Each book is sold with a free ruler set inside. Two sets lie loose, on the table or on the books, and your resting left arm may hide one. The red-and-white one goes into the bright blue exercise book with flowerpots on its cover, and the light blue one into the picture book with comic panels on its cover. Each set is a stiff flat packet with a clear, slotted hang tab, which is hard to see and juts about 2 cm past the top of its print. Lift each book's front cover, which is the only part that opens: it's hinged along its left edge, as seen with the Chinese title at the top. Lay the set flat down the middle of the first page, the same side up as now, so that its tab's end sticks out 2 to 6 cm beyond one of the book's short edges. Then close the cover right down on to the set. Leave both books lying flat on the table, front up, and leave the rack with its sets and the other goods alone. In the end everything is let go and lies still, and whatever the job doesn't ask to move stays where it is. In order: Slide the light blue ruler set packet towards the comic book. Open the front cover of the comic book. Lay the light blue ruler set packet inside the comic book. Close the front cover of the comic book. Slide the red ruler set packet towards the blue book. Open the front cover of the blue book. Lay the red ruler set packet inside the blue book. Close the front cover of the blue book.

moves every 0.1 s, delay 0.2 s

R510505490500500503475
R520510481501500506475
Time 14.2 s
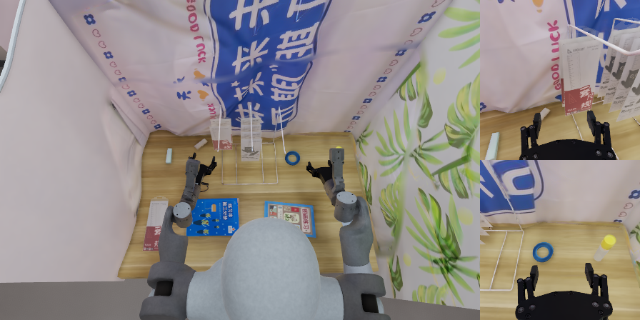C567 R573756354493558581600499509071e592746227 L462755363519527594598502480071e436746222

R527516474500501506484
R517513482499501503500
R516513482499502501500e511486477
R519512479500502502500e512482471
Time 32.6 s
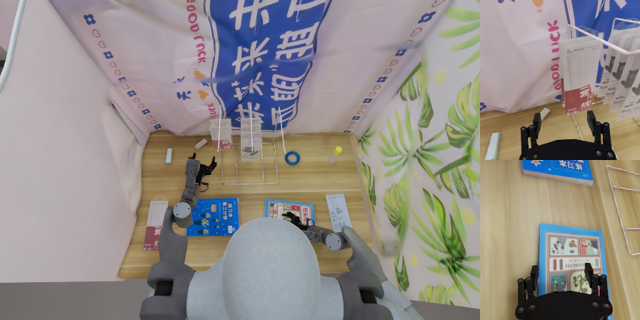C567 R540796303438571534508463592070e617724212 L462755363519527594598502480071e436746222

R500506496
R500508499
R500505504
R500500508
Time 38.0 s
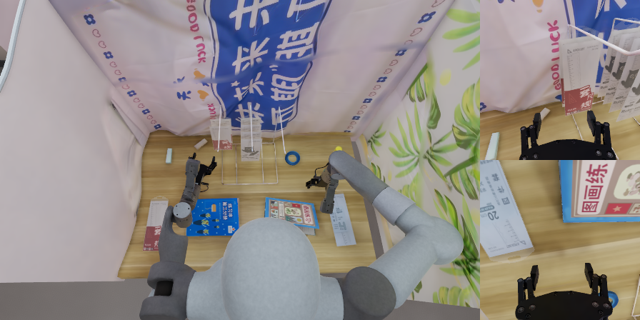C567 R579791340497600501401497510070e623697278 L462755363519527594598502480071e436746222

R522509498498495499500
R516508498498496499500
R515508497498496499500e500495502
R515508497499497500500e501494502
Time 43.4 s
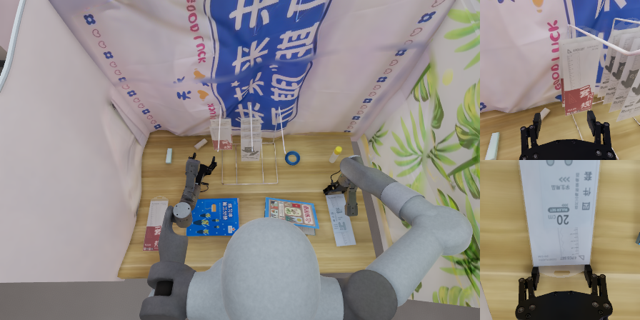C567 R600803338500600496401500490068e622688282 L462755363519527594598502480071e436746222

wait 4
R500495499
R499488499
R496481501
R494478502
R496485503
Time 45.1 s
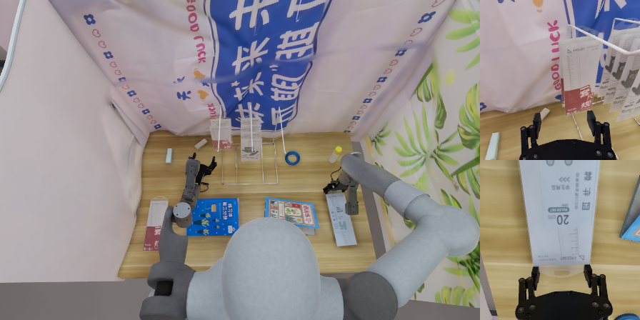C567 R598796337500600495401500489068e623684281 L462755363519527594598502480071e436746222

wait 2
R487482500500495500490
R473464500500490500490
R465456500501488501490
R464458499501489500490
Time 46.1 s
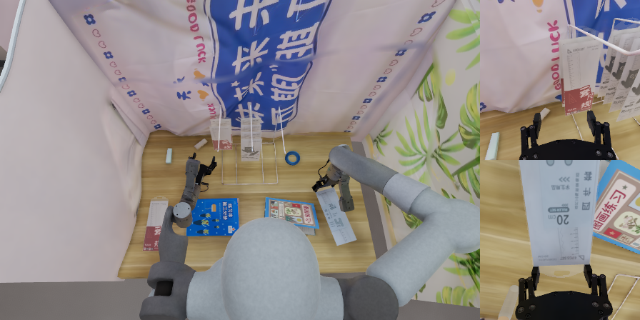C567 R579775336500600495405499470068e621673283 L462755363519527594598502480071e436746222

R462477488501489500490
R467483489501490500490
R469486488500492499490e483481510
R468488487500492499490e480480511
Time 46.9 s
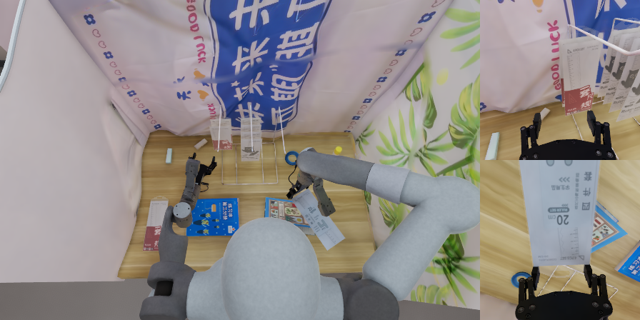C567 R550760326502600496416499445068e609658291 L462755363519527594598502480071e436746222

R469498481500492499490
R469501482501492500490
R470503480500492500490
R470505479499492499490e472495512
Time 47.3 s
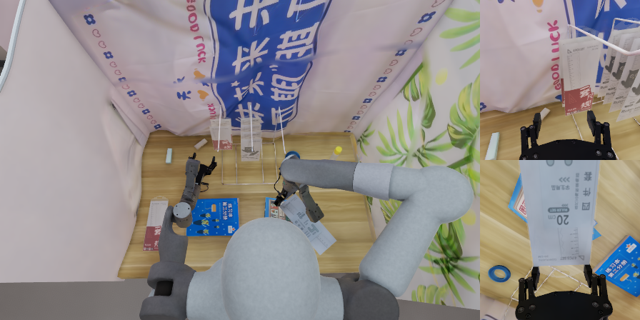C567 R537758319502600497422500437068e600655296 L462755363519527594598502480071e436746222

R471508478500493499490e471498512
R472511478500493500490
R473512477499493500490
R474515477499493499490
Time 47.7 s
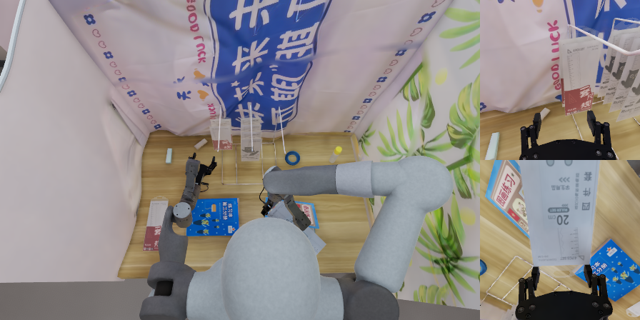C567 R525760312503600498429500430068e590654300 L462755363519527594598502480071e436746222

R475518477499493499490
R476519478499493500490
R479523479500494500490
R481526480500494499490
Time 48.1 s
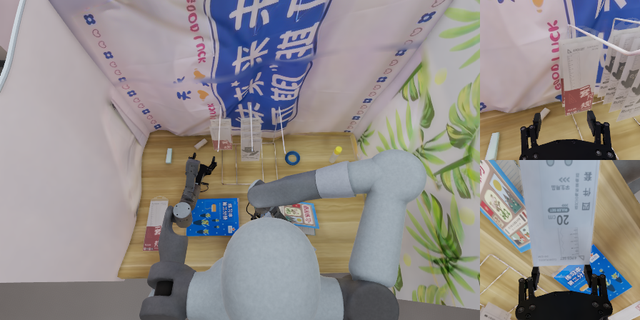C567 R514766303503600497436500423068e580658305 L462755363519527594598502480071e436746222

R483528479499494499490e480533509
R488531484499495500490e488540507
R491535485498496500490
R495533489499496499490
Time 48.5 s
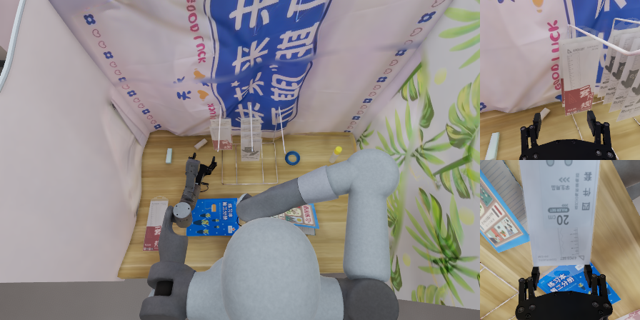C567 R506776297503600499443501418068e571667308 L462755363519527594598502480071e436746222

R497522491e499529501
R503516497e509527500
R506516502498499500490
R508515504
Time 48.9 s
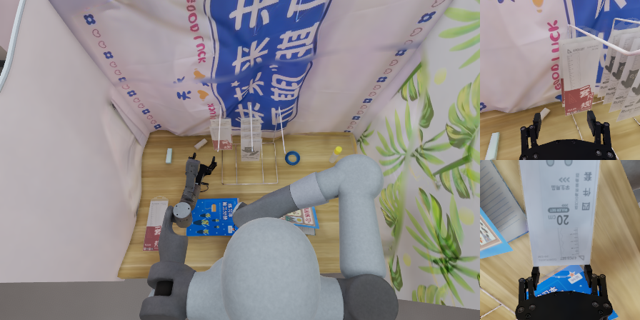C567 R504787295504600499447501415068e568679309 L462755363519527594598502480071e436746222

R507512503
R507510502e511516498
R506508501e512518497
R504508499
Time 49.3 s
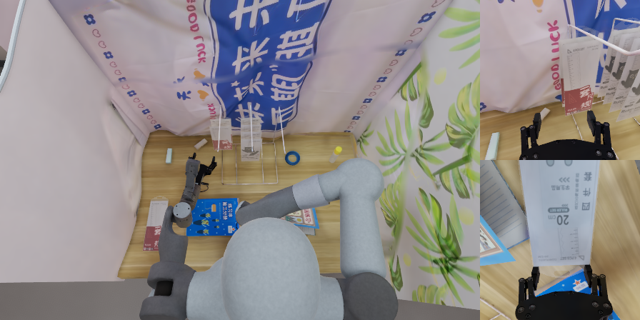C567 R506792297504600498448501415068e571684309 L462755363519527594598502480071e436746222

R504507501499499500490
R504507502
R505506501
R503504499e506509498
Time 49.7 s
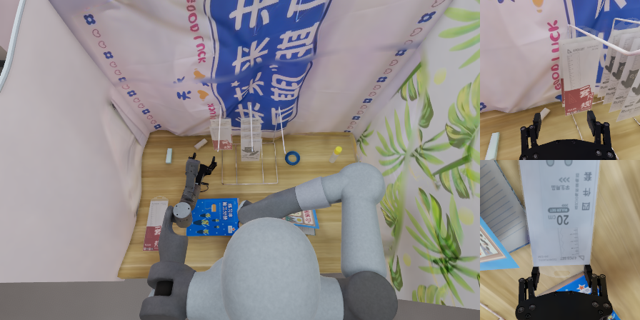C567 R507794298503600498448500414068e574689308 L462755363519527594598502480071e436746222

R502502499e505508498
R501502498
hold
hold
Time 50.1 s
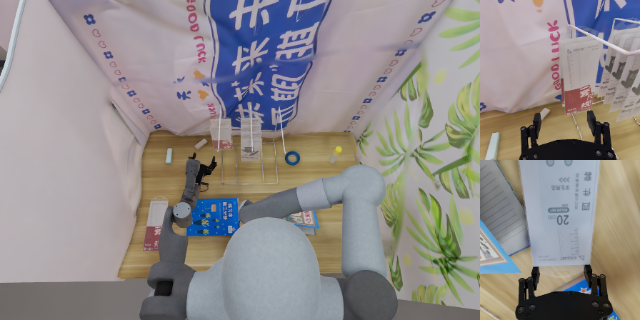C567 R508795298503600497448500414068e575691308 L462755363519527594598502480071e436746222

hold
R504501512500493500490
R507502524500485500490
R509503529500484500490
R509504527500485500490
R509506523499486500490e497487503
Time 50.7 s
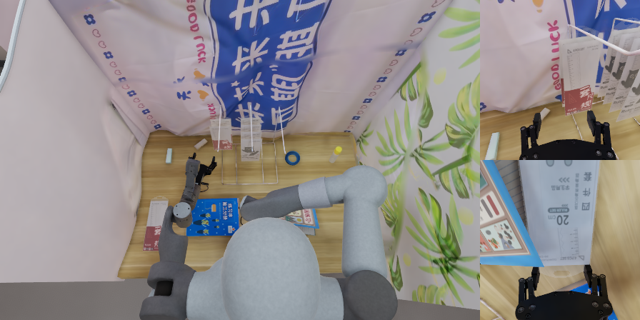C567 R510796304504600499462500407068e576691308 L462755363519527594598502480071e436746222

R509508521499486500490e489477505
R509507523502489499490
R508508517501492499490
R504505507500496500490e492490502
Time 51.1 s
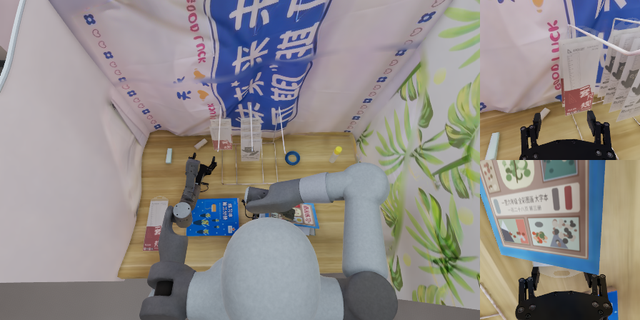C567 R514799314504600499482499402068e576688308 L462755363519527594598502480071e436746222

R501501502e495492501
R500499502501499500514
hold
hold
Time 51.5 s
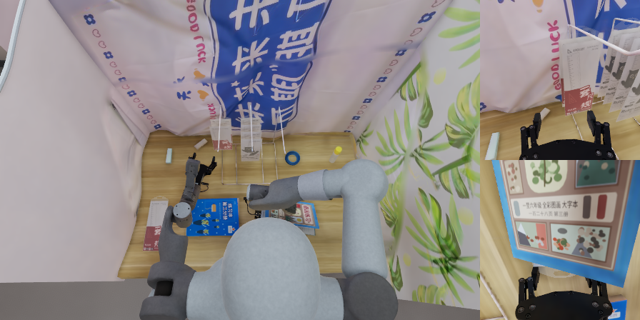C567 R515801317504600500487500401068e574685309 L462755363519527594598502480071e436746222

R499500498
hold
hold
R496496500
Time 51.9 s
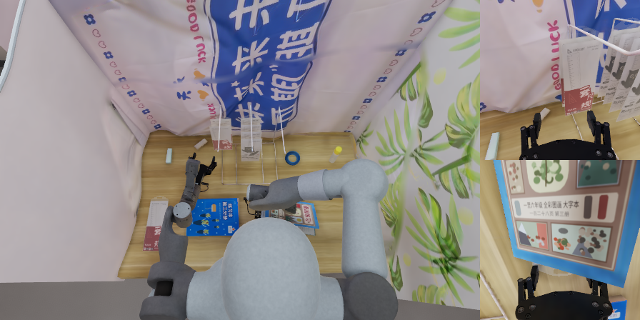C567 R515801317504600500488500401070e573684309 L462755363519527594598502480071e436746222

R493493501
R498475501
R505459501
R519459503e516455496
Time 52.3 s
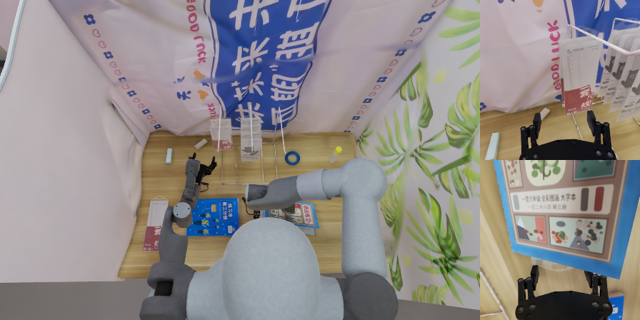C567 R514798316504600499488500401070e573682309 L462755363519527594598502480071e436746222

R530467501e520453493
R534483502
R529498501
R522511498
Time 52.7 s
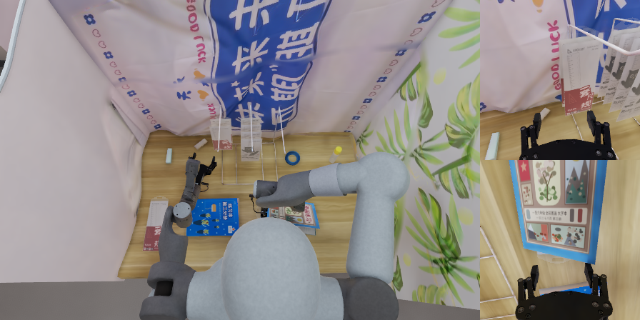C567 R522785315504600499488500401070e579669307 L462755363519527594598502480071e436746222

R514515498
R508512498
R504511499
R503512500
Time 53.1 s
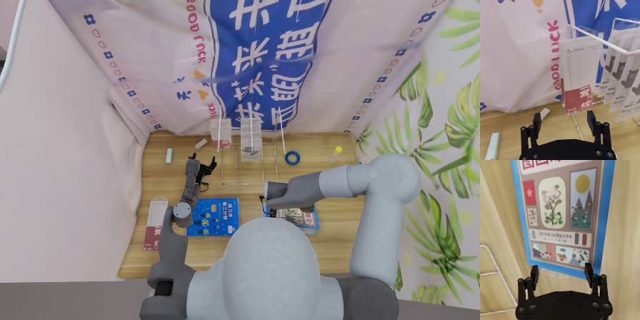C567 R529788315504600500488500401070e585668306 L462755363519527594598502480071e436746222

R503512499
R502508500
R500507500
R500508500
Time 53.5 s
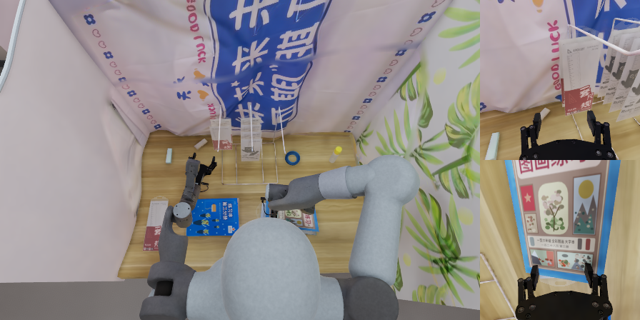C567 R531792315504600500488500401070e585671307 L462755363519527594598502480071e436746222

R500509500
R501508501
R500507500
R500505500e503509500
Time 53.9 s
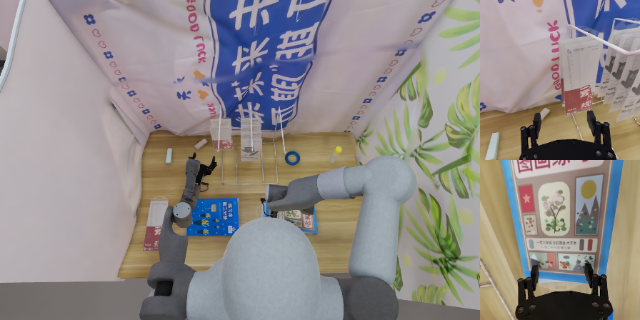C567 R531795315504600500488500401070e584673307 L462755363519527594598502480071e436746222

R500502500e504507499
hold
hold
hold
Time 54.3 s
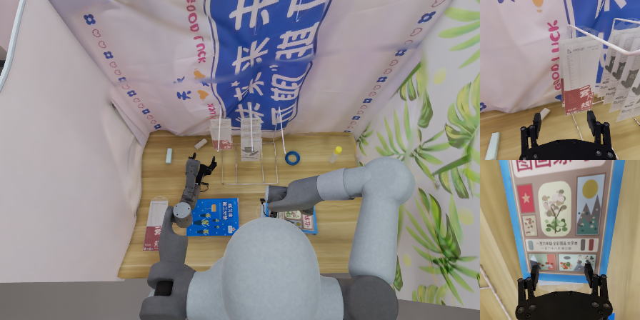C567 R530796315504600500488500401070e585675307 L462755363519527594598502480071e436746222

R501502500
R501503501
R500503501
R500503500
R500504500
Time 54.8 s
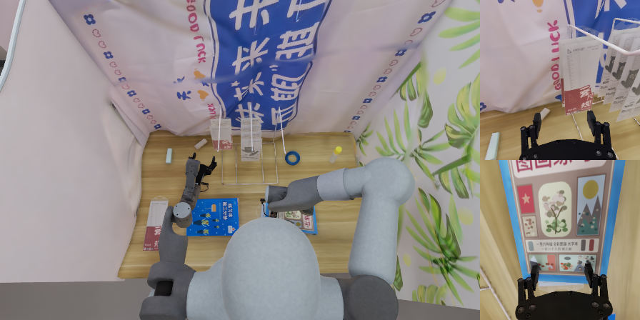C567 R531797315504600500488500401070e585675307 L462755363519527594598502480071e436746222

R500504500
R500504500
R500504500
R500500500
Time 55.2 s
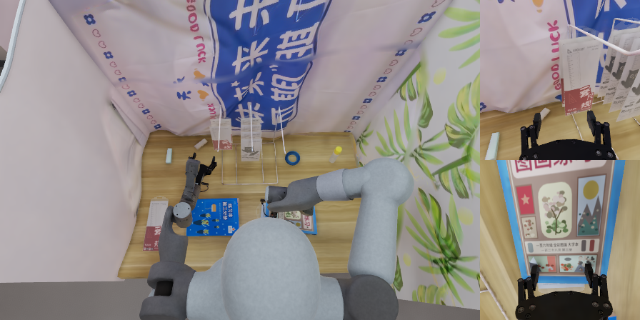C567 R531798315504600500488500401070e584676307 L462755363519527594598502480071e436746222

hold
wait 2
R500494500 L490507491496498500475
R501487501 L481515482493495500475
R501482502 L476518477491494500484
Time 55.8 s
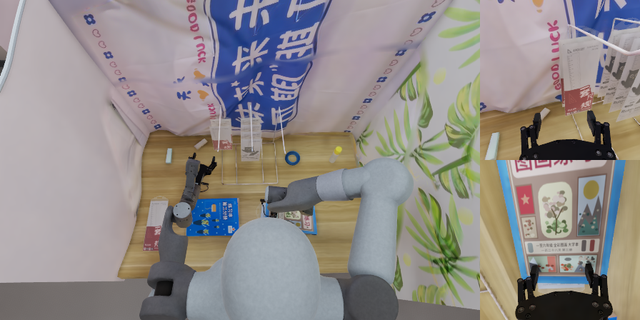C567 R531798315504600500488500401071e585676307 L461756362519528594598502480067e436746222

R501487502 L484513484494496500500
R513488506499501499500 L483511485496496500500
R526487510 L479514480494495500500
R533485515500502499500 L476517476493494500500
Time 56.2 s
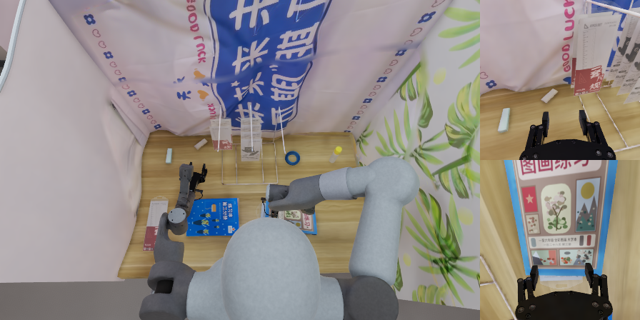C567 R532793315504600499488500401071e587672306 L454762355513537592599500486047e436743215

R522489510 L484511484496496500500
R522490510500503498500 L484512484496497500500
R528489509498504497500e518494491 L480515480496496499500
R534488512499504497500e522494488 L477518476495495499500
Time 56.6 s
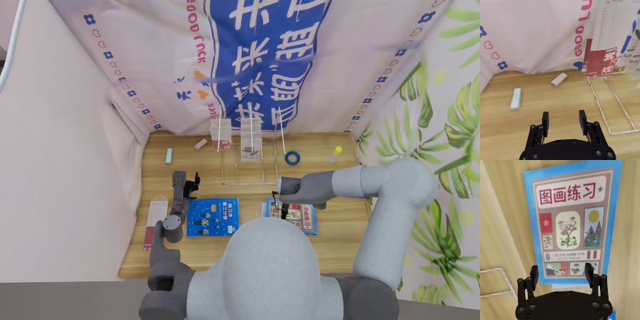C567 R542788318505600498486499401071e593666303 L446767348507544590600499492047e436740209

R523492509499503499500 L484512483496496500500
R523491508499504498500 L484511483497497500500
R529488509500505497500 L480514479497496500500
R535486511500505495500e517494488 L476519475496495500500
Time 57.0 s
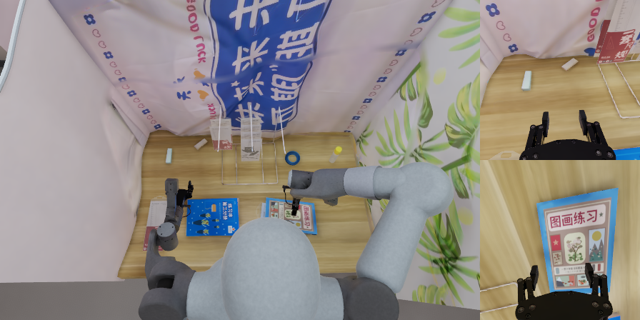C567 R553784321509599495482496402071e599664300 L438773340502548588600499498047e437736203

R524490508500504497500e514500492 L484514483497497500500
R521491506500505497500 L484513483497497500500
R528487506500506494500 L480515480498496500500
R534484509501507493500 L476519475497496500500
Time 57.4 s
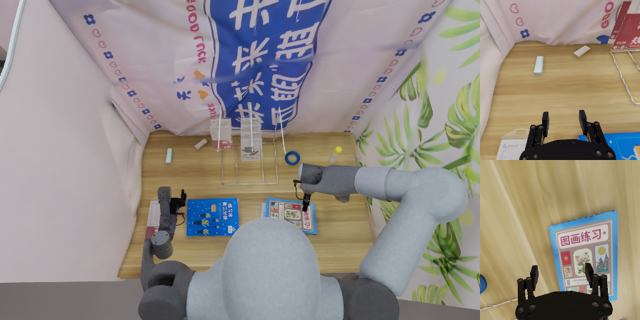C567 R564780324513599493476497403071e604661296 L431778333498552586600499503047e438733198

R523489507502504496500e511498491 L484514482497497500500
R510495504e510504495 L484514483498497500500
L480516479498497500500
L478520476497496500500
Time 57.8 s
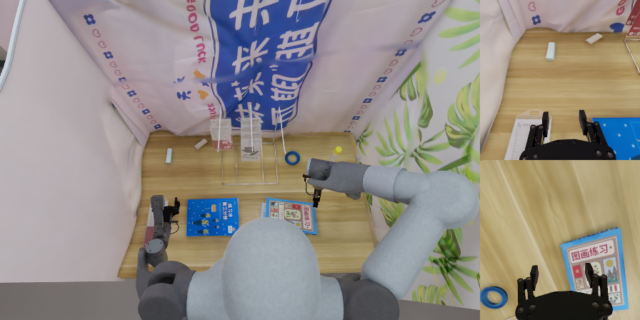C567 R574776327520598494470501405071e607658293 L423784325494554584600499508047e439729193

L484513483498497500500
L488512486e495493495
L489512488499498501500e494494496
L490514488
